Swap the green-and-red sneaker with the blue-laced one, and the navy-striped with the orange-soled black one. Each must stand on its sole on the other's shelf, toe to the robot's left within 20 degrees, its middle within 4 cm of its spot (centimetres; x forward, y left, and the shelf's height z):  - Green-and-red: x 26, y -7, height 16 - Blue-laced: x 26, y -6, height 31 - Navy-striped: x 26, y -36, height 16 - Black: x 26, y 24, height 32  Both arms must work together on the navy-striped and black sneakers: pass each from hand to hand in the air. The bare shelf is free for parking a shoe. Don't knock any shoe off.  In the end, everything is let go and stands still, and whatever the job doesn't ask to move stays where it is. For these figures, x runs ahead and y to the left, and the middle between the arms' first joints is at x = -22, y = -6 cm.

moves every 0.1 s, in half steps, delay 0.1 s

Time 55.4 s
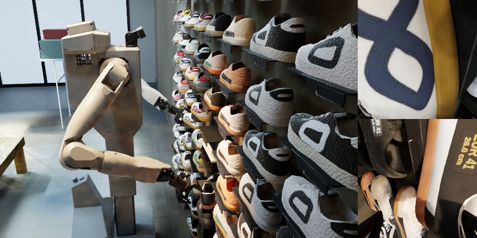C520 R521725594572568511569427499089e385649556 L516690789585552507448585493090e386614834

R471514492 L426524465499502508500e481472505
R486508496 L430524468499502508500
R494506499 L440524469497504510500
R498496500 L449526473494504511500
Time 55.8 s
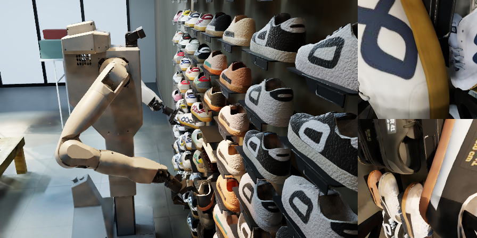C520 R516727592571570511570429500089e383646555 L507690785586551508449586494090e384608835

R500488500 L457524476495502509500
R502482500 L463524479495502509500
R500488500 L468524483495502509500
R500496498 L474524486494502511500
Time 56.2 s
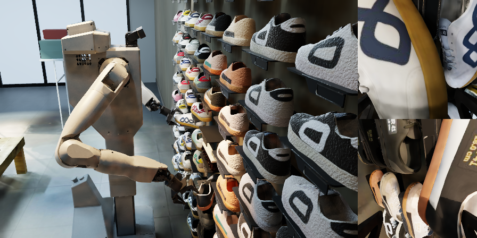C520 R516725593570571511571430500089e383645554 L503690783586551507449586494090e384606836

L476524486496502512500
L480520487497502510500
L481514489497502510500
L483508490497502510500
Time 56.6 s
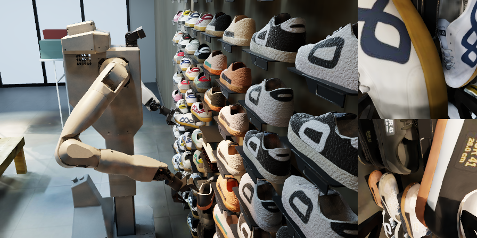C520 R516724593570571511571430500089e383645554 L503690783585551507449586494090e384605836

Re493506509 L485504490497502510500
Re492508511 L489502492497502508500
L491504493497502506500
L493506493
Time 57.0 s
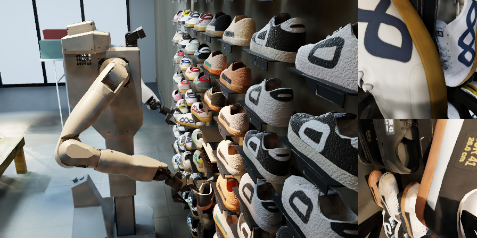C520 R516724593570571511571430500089e382645554 L502689783584554507446584493090e385602837

L493508495
L493508495
L493506495
L495506495
L495506495
L495506495
L495506495
L496504497
L496504497
L496504497
L496504497
L496504497
L496504497
L496504497
L498502498
L498502498
L498502498
L498502498
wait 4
R512500502502502484500 L500498500498498486500
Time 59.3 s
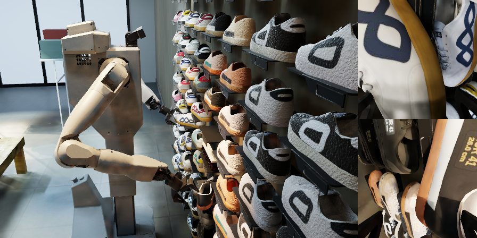C520 R516724593570571511571430500089e382646555 L502689782583555506446584493090e385602837

R521500505502502470500 L502494502498494469500
R523502507505504464500 L501492506497490461500
R520504513507504467500 L505492511497488461500
R524502514505502466500 L510486516500488460500
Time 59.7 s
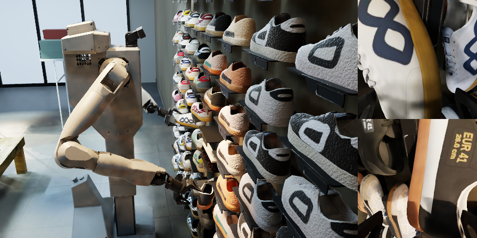C520 R521724592583555510556417497089e379650561 L501689780591540506461591488090e380609834

R526500514505502466500 L515480520502486458500
R530496514505502464500 L516476518500486456500
R532494515505502462500 L516476518500486456500
R530492514505502462500 L513476520500486458500
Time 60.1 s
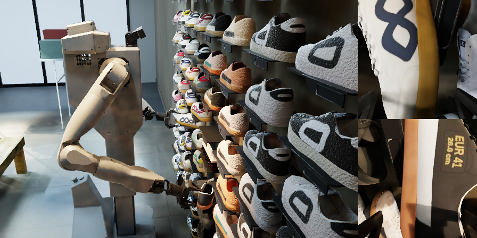C520 R525725594593535509535407495089e379657569 L500689781598517511485597484090e371622827

R529490512505502466500 L517472521502486460500e457582433
R523490511503502476500 L516474518505490468500e462568438
R515490510502500488460 L512478518505490480460e474544458
R509490507501498494460 L504488517503492490460
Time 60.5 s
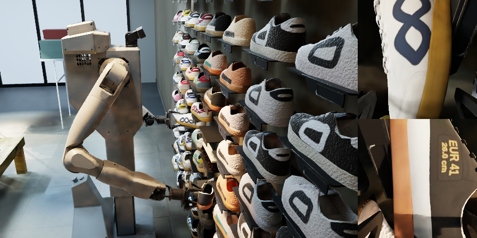C520 R529724595598516508517402492083e381663576 L502687781599498515504598482083e365634817

R503498507500498500460 L506484517505496493460
R501498504502498500460 L507484519507496495460
R501498504502498500460 L508482517507496493460
R501498504502498500460 L508482517507496493460
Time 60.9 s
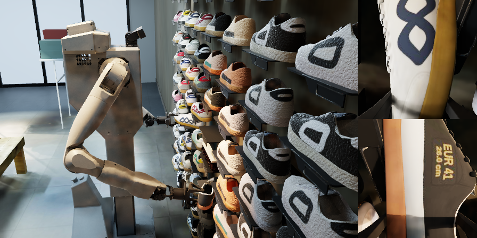C520 R530724595599515508516401493069e382663576 L502687781599497516506598481049e363636815

R499498506 L504488513505496495460
R499484504504500499490 L503476510501496494490
R499470504507500497490 L503464508497498493490
R500476502 L503468505499500494490
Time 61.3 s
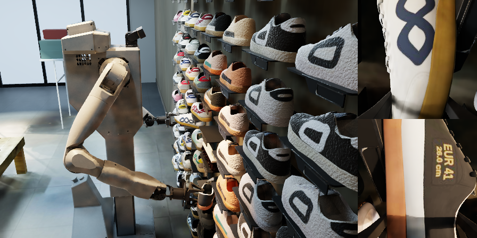C520 R530724595598516508517402492069e382663576 L501687783598497517506598482048e363636815

R498484502 L504472499501502492490e489506490
R502484500 L507476495501502492490e490510486
R502484500 L505478495499500492490
R502484500 L503480494499500492490
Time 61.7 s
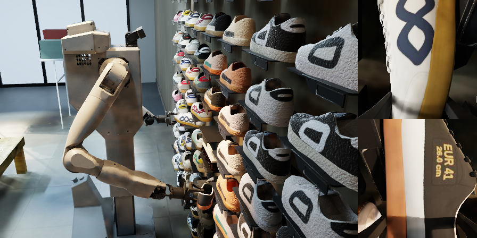C520 R529724595598517508518402490069e381663576 L501686784598498518506598482048e362635815

R502484500 L505478495499500492490
R502486502 L505484497
R504488503 L504488499
R504490501 L504490499
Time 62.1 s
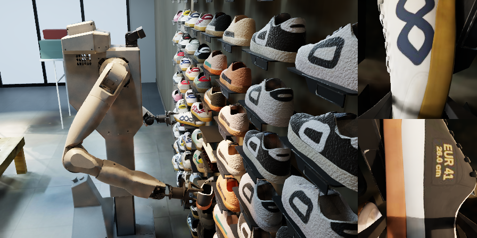C520 R529724596598517509518402490069e380662576 L501684784598496518507598481048e361635814

R504490499 L504492499
R504492499 L502494498
R504494499 L502494500
R502496498 L502494500
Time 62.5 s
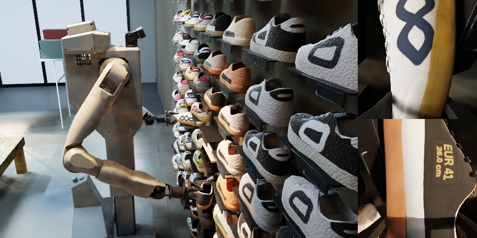C520 R529723596598516509517402490069e380662576 L501684783598496518508598481048e361636814

R502496498 L502494500
R502498498 L502494500
L502494500
L502496500
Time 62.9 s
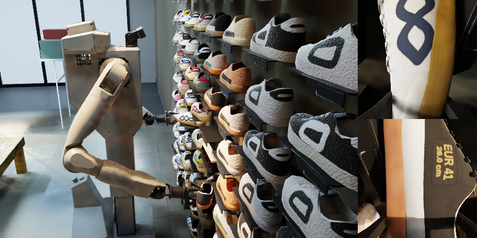C520 R529723596598516509517402490069e380661575 L501684783598495518508598481048e361635815

L502496500
L502496500
L502496500
L502496500
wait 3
R477492495498490500490 L490494501502508502490
R453486487496482501490 L478492501505516505490
R430488478496470501490 L467498501505522507490
R417506474497464504490 L457528502506522515490e487436533
R442512484499476504490 L459546502501512518490e479466509
